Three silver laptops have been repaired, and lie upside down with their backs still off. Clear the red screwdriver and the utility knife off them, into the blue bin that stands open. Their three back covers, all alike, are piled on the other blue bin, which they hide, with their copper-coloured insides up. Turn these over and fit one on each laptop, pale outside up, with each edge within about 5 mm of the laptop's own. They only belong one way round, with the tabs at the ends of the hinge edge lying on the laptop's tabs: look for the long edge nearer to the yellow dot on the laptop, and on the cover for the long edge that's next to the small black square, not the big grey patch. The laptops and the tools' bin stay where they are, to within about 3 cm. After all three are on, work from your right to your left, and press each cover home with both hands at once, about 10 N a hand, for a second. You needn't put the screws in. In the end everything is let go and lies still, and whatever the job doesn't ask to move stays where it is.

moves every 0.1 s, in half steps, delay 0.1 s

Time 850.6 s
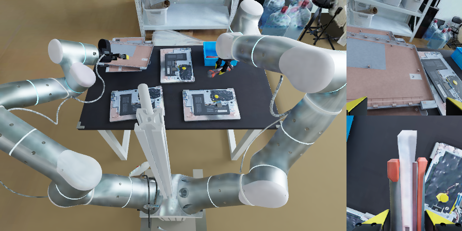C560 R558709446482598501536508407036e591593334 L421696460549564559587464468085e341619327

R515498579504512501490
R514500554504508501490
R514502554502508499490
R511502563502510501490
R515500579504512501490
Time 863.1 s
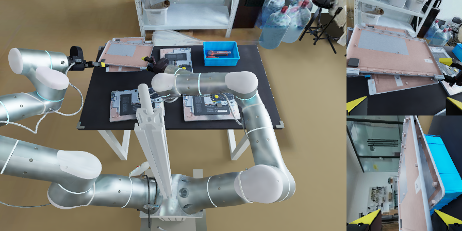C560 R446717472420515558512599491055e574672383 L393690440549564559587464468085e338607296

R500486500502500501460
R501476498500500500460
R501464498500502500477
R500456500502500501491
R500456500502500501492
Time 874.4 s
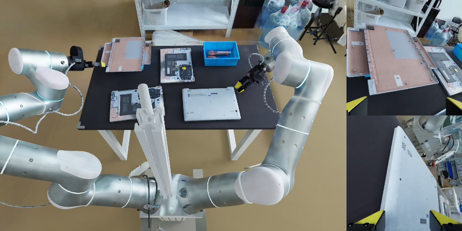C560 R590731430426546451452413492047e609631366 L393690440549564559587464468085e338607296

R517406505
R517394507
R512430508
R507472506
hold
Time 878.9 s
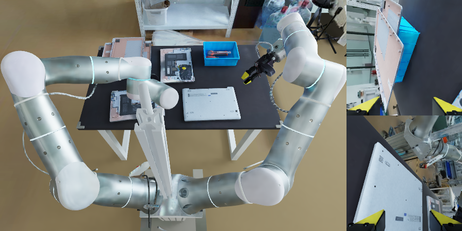C560 R593714431426546452451413491047e612625362 L438717440443537574522593470056e386612352

L516514523529514521500
L512514532529514521500
L506516539529514523500
L486516548517508515500
L472514556506504508500
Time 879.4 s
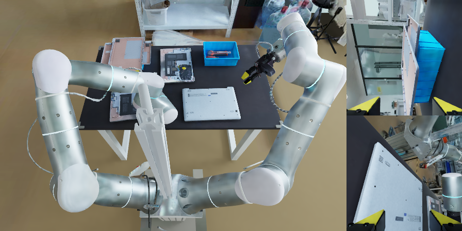C560 R593714431426546452451413491047e612625362 L440719450449509585505600492056e398616358

L474502540
L469502537
L477502537
L470500541
L476500524
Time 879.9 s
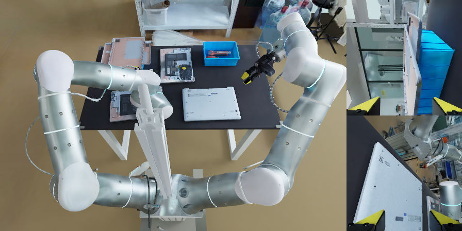C560 R593714431426546452451413491047e612625362 L434719460449507586504600494056e397618359

L482500520
L488502520
L484500520
L484500518
L488500513
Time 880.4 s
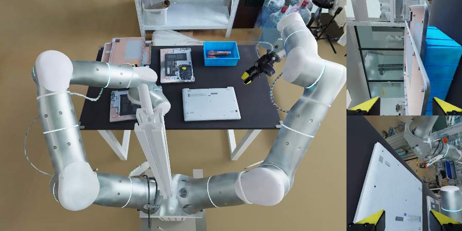C560 R593714431426546452451413491047e612625362 L431719465449507586504600494056e395619360

L488500511
L491502510
L490502512
L490502512
L493500509
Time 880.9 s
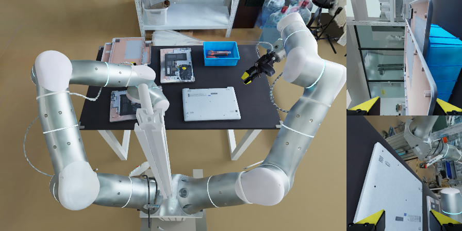C560 R593714431426546452451413491047e612625362 L430719467449507586504600494056e394620360

L495500503
hold
hold
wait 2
L500502500500500500460
L500502500500500500460
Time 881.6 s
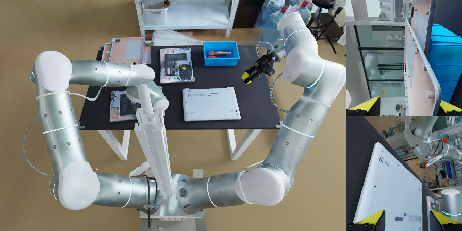C560 R593714431426546452451413491047e612625362 L429719468449507585504600494042e394620360

L500502500500500500460
L500502500500500500477
L500502500500500500492
L500500500500500500492
L500500500500500500492
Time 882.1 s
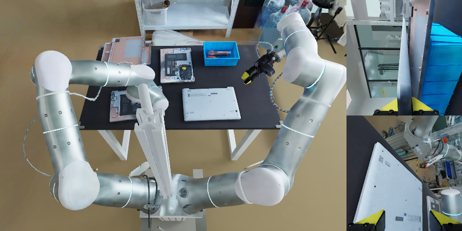C560 R593714431426546452451413491047e612625362 L429719468449507585504600494008e393618359

L502452499493498502492
L505404497486498506492
L513360499481498507492
L515350500477498508492
L515358500473496507492
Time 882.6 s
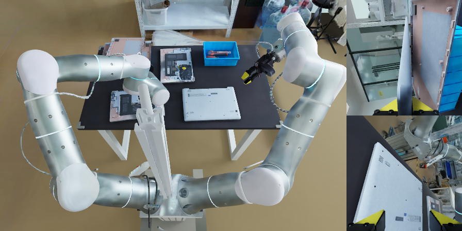C560 R593714431426546452451413491047e612625362 L431702466447518583494597475008e388610351

L513366499471496508492
L517372499471498508492
L519376497469500508492
L520380495469502506492
L519382493469502506492
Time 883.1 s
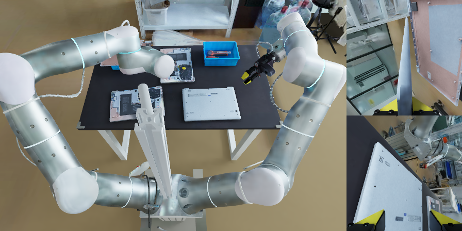C560 R593714431426546452451413491047e612625362 L434676463443538573483581444008e383602340

L520388489469504506492
L524394488467506505492
L527402487467508505492
L527408487468508503492
L528420483468512503492
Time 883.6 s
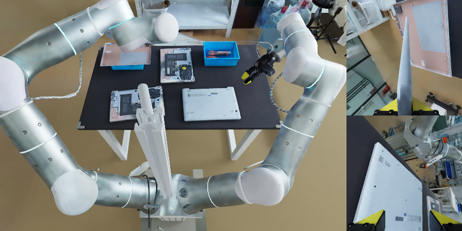C560 R593714431426546452451413491047e612625362 L438654459443556560472556422008e384598335

L530428482468514503492
L532442476470514504492
L536452475470516504492
L537468471469520506492
L538480469472522504492
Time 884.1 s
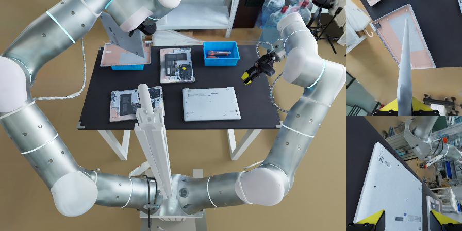C560 R593714431426546452451413491047e612625362 L444643453447569549457528414008e387597335

L537496465471524506492
L536506460473524509492
L537512457476526512492
L538516455477528514492
L537520450478528519492
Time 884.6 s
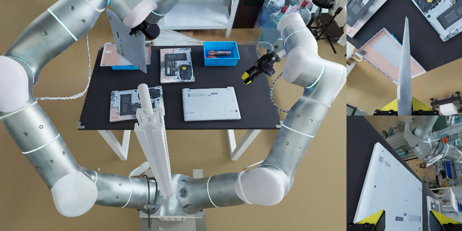C560 R593714431426546452451413491047e612625362 L451646443450575542437501423008e390597335

L538522448479528521492
L538528446481528524492
L538532446483528524492
L534536447484526529492
L529540450485524531492
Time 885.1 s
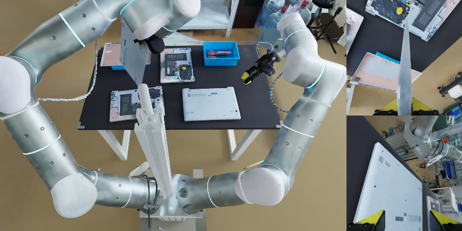C560 R593714431426546452451413491047e612625362 L458653431444571542423474441008e394596334

L528546452487522532492
L526548451486520534492
L523554455484520535492
L523558457484518535492
L520564460484514535492
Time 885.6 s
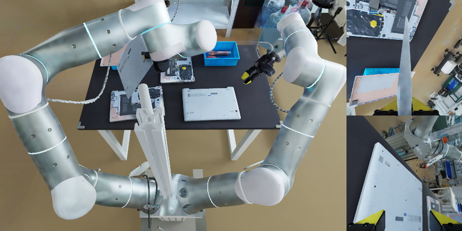C560 R593714431426546452451413491047e612625362 L462664421432559543427445460008e403595335

L519568462484512533492
L516552473489510524492
L513552477490508522492
L510558474489506526492
L511558474489506524492
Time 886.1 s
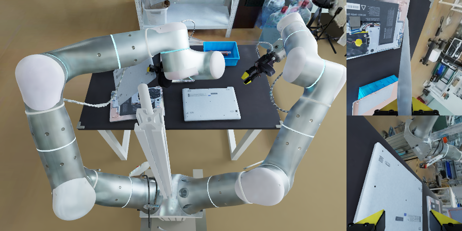C560 R593714431426546452451413491047e612625362 L465678414423547542439426472008e415598339

L511564474487508525492
L511564476486506527492
L508562477487504525492
L510566478487504525492
L510564480487502525492
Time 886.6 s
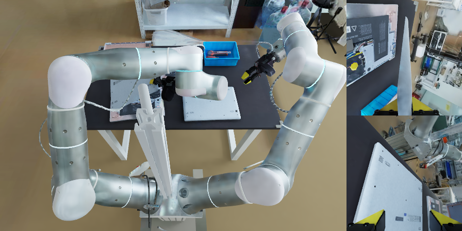C560 R593714431426546452451413491047e612625362 L466693409416535541456412484008e428604343

L510562480485502523492
L509554484489502518492
L505542489492502512492
L504534493495500509492
L502528494496500507492
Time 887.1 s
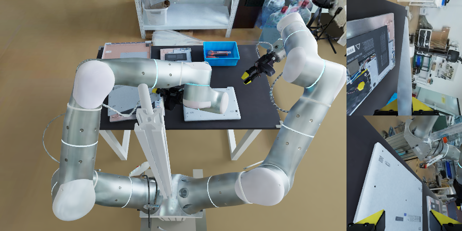C560 R593714431426546452451413491047e612625362 L468705405412526540468405493008e438611347

L501524496496500507492
L501518496496500505492
L501514498497500503492
L501512498497500503492
L501510498
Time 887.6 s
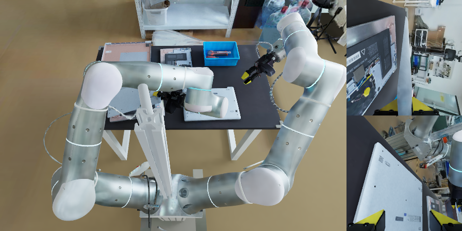C560 R593714431426546452451413491047e612625362 L468710404411524539472404495008e442615348

L501512496499498504492
L501510498
L501508498499500504492
hold
hold
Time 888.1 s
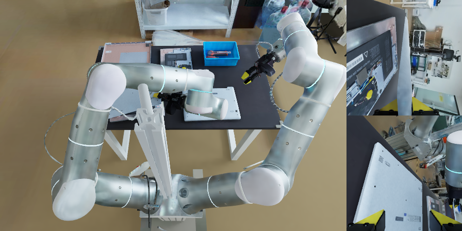C560 R593714431426546452451413491047e612625362 L468712404410522538474403496008e444616349

hold
hold
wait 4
L500514500
L500528500
L500540500498500499492
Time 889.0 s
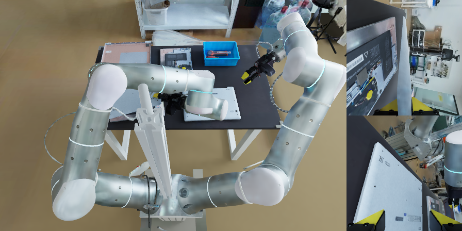C560 R593714431426546452451413491047e612625362 L468714404410522539474403496008e445617349

L500542500
L500526500
L498512499
hold
hold
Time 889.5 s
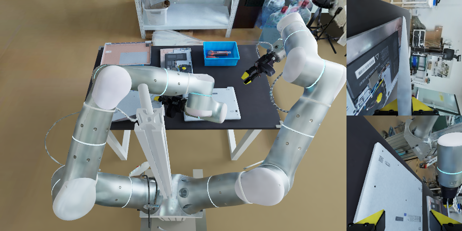C560 R593714431426546452451413491047e612625362 L468719404410522539475403497008e445620351

L504518501498502485514
L508536502494502469509
L506538500491500464513
L504538501491500464506
L501522498495500480540
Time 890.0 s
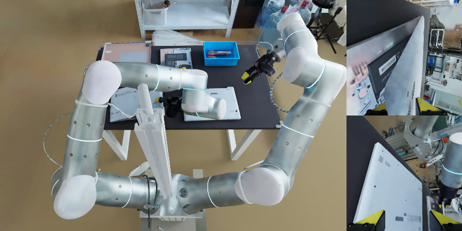C560 R593714431426546452451413491047e612625362 L471727404419543539453412501023e438619354

L495506496497498495540
L501502496498500499540
L503502497498500499522
L503502497498500499510
L503502497
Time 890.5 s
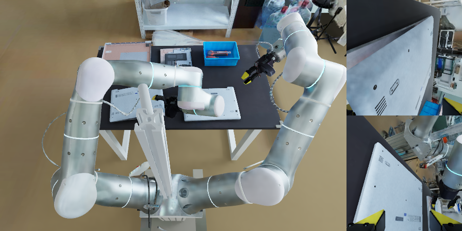C560 R593714431426546452451413491047e612625362 L470727404419545538452412501079e433618355

hold
hold
hold
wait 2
L516506502
L530512504
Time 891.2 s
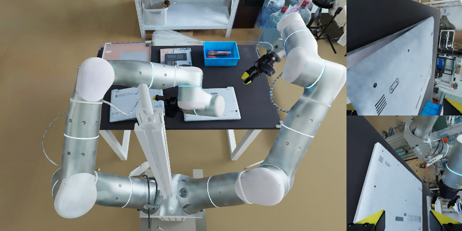C560 R593714431426546452451413491047e612625362 L471728404419546538451413502079e434619355

L529518502
L518522501
L518514503
L522506504
L527488506
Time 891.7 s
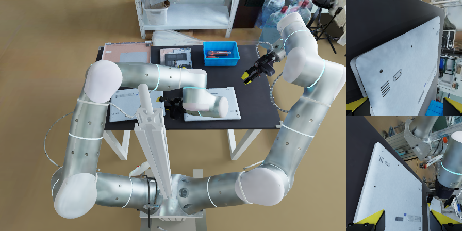C560 R593714431426546452451413491047e612625362 L477732405419546537451413502079e439622356

L532476505
L530446504
L522424504
L519402505
L519392507
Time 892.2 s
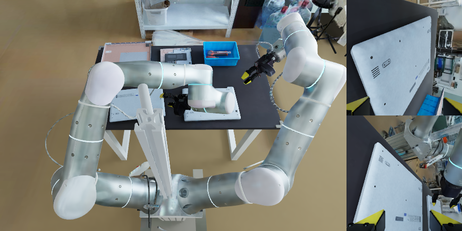C560 R593714431426546452451413491047e612625362 L482719405419545537452412503079e441619352

L513430504
L508470502
hold
hold
hold
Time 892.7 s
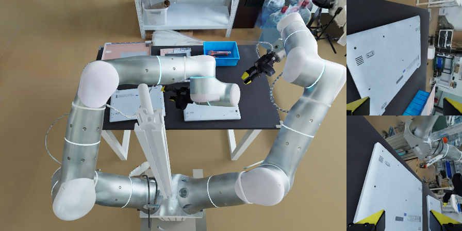C560 R593714431426546452451413491047e612625362 L484710406419546538451413502079e439614349

L481492501498486491476
L466486503494472484476
L454478514491464479487
L454476516492462477500
L456478515492464477500
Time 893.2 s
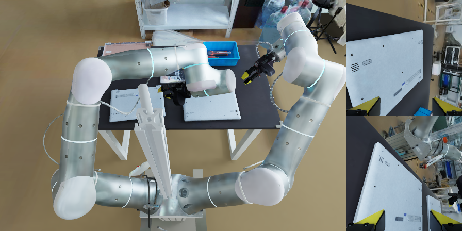C560 R593714431426546452451413491047e612625362 L476708405420557517441419495056e431613352

L459478513492464477500
L457478513493464479500
L456478515493464479500
L458480515493462479500
L458480517493462481500
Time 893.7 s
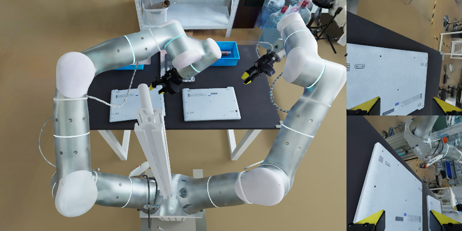C560 R593714431426546452451413491047e612625362 L467703406430571489432430481056e417614356

L457480519491462481500
L458482517493462481500
L457482521492460483500
L459480520492460483500
L460484522494460484500
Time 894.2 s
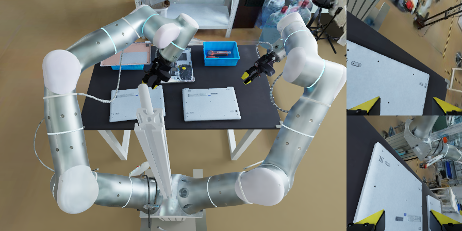C560 R593714431426546452451413491047e612625362 L459699408449578464431438463056e405617359

L458484523494460486500
L457486525491460487500
L459488528491460489500
L458490530491460489500
L460490530491460489500
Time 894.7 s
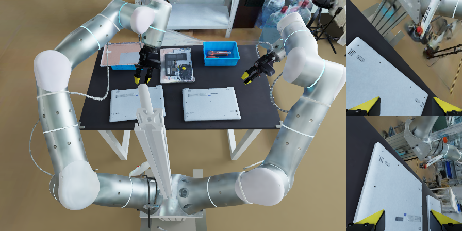C560 R593714431426546452451413491047e612625362 L451695413474579444440441446056e393621361

L458492532491460489500
L457494534493460490500
L457496536490458491500
L456498537490460491500
L454502539490460493500
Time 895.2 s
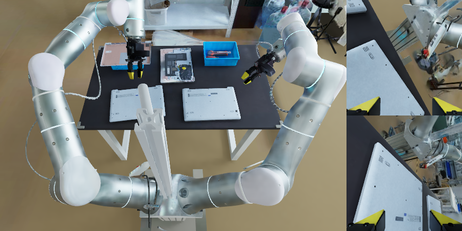C560 R593714431426546452451413491047e612625362 L444692420502574433456441433056e383628363

L456502539490460493500
L455502541488460492500
L453506543488460492500
L451510542487460494500
L451512542487460494500
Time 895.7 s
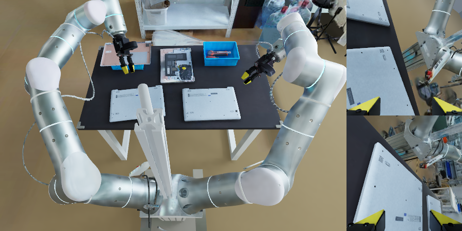C560 R593714431426546452451413491047e612625362 L435692428530566431477435428056e374636365

L450512544488460492500
L448514545487460494500
L446516545485460494500
L446516545485462494500
L443522546485462494500
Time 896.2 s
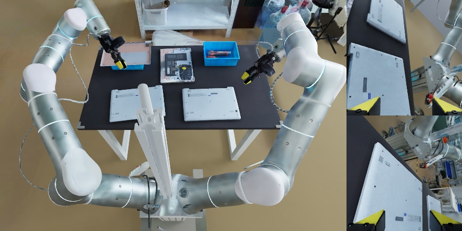C560 R593714431426546452451413491047e612625362 L424694439556555438497426432056e365645365

L445522549487462494500
L443526546485462494500
L441526546483462493500
L439528545484462491500
L437530547486462492500
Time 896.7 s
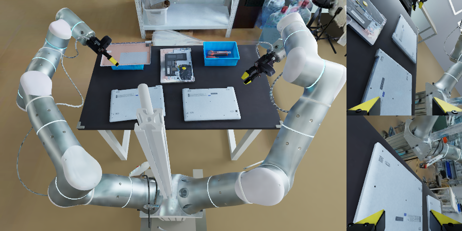C560 R593714431426546452451413491047e612625362 L412698451577544454514418445056e356653363

L460522524491478495500
L460518522489480495500
L457516536485472494500
L459522528491478495500
L454528524491478495500
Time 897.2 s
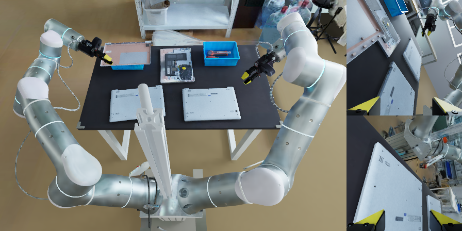C560 R593714431426546452451413491047e612625362 L401704459588536468520412457056e349660361

L451522532487472494500
L456522523489478495500
L450526521489478495500
L449524533486472492500
L456524525490478493500
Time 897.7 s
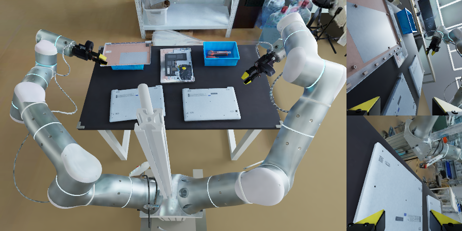C560 R593714431426546452451413491047e612625362 L391707467595528485523407472056e344664357

L450530521489478495500
L448528529488474492500
L454524522490478493500
L448530521488478492500
L446528528486474492500
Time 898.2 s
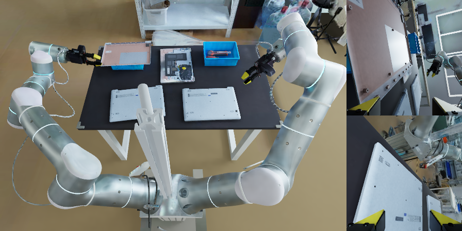C560 R593714431426546452451413491047e612625362 L379713473598522501522403486056e340669354

L451526526489478495500
L452530524490478493500
L449528533486472490500
L460528522488478492500
L503524518493486496500
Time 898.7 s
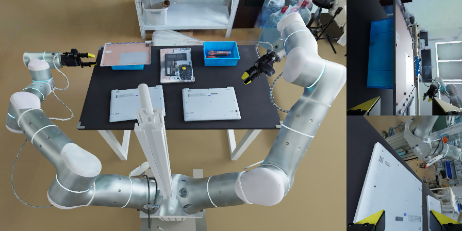C560 R593714431426546452451413491047e612625362 L367720481596517520517401501056e337672352

L537512529495488496500
L562502522495496496500
L567498513
L555494511
L529494506
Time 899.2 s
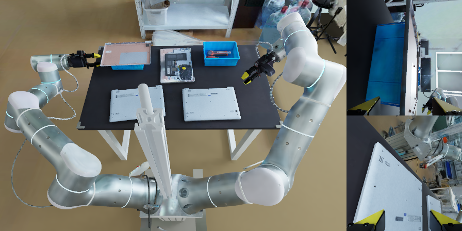C560 R593714431426546452451413491047e612625362 L377723486596516525516401505056e337671352

L521494506
L521496508
L523496507
L524494505
L517496505
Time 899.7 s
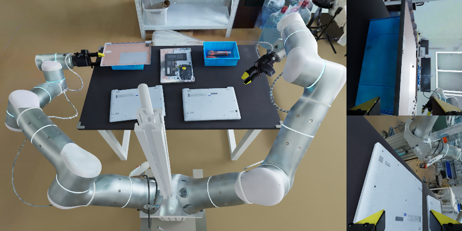C560 R593714431426546452451413491047e612625362 L382722487596516525515401505056e338670353

L513496504
L511496505
L513496506
L513496506
L512498503
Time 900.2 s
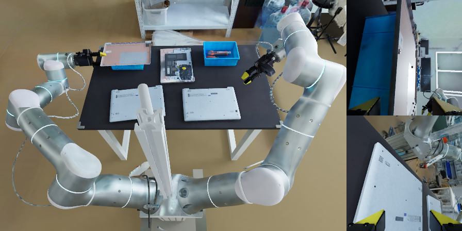C560 R593714431426546452451413491047e612625362 L385722488595516525516401505056e338669353

L508498502
hold
hold
hold
L501492502502500501460
L502486501502500501460
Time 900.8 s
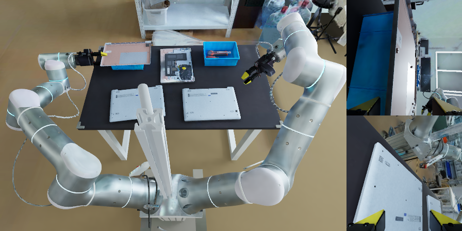C560 R593714431426546452451413491047e612625362 L386722488596516525516401504042e338668353

L500474500500500500460
L498464499500500500477
L498458501502500501492
L499458502502500499492
L517430490505498505492
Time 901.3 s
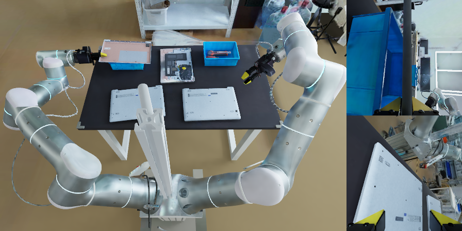C560 R593714431426546452451413491047e612625362 L386715488596516525515401504008e337662351

L535402479506498514492
L564388458514502523492
L579394448517502530492
L591414434516504532493
L592422431517506534493
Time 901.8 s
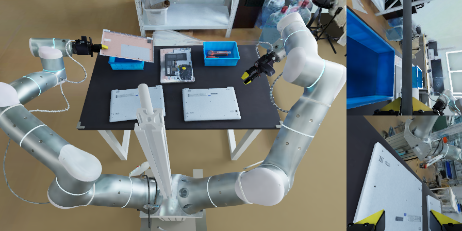C560 R593714431426546452451413491047e612625362 L399695481590533530536407494008e337641340

L584426432517508536493
L579426433516508538493
L573424440515508535493
L571424439517508536493
L568424444516510538493
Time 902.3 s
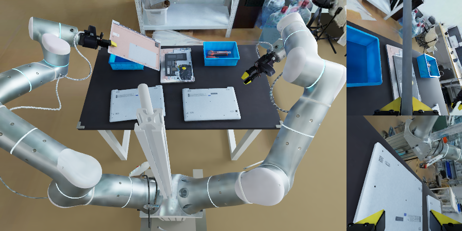C560 R593714431426546452451413491047e612625362 L417679467577556532563425480008e341620328

L568424444514512537493
L564426452517514536493
L561428453517514536493
L561436455515514535493
L561436459515516533493
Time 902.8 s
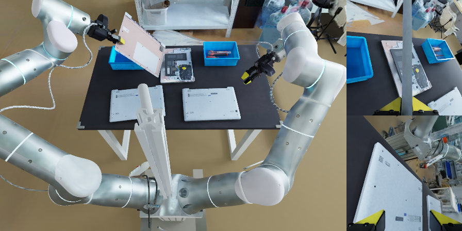C560 R593714431426546452451413491047e612625362 L433665454559575531580452464008e347609320

L560442465516518532493
L557450468517518530493
L538464482511512520493
L543472481511514520493
L550476479514518525493
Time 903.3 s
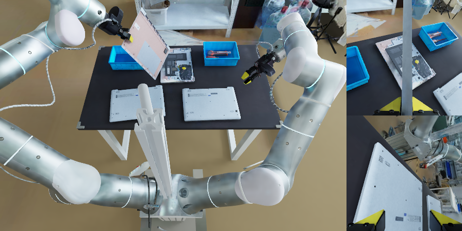C560 R593714431426546452451413491047e612625362 L444657446544584533583477449008e353604318

L567474475517524528493
L570474480520526526493
L566482488520526524493
L563492491523526523493
L559500498523526521493
